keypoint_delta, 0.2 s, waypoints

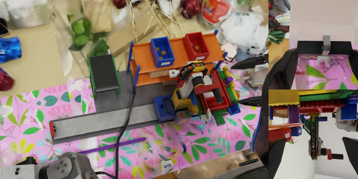R 289 577 317, -93 36 -3, 3 0 -100, 80. L -188 694 100, -78 60 -16, -19 0 98, 66. Camera 715, 9 89 45, 100 -10 0

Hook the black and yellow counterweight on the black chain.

R500500500500500505500500496 L500496500502499488497500512
